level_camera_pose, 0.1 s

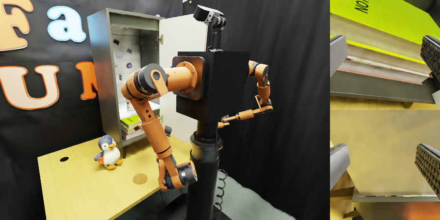R 161 537 1066, -97 0 -23, 0 -100 0, 65. L -179 482 1051, -39 34 86, 74 -43 51, 71. Camera 739, 0 34 94, 100 0 0
R540634516403500477500400500065 L455621513461534586574457551071

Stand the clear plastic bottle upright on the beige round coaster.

R540634516403500477500400500066 L454612508449524582580478556073
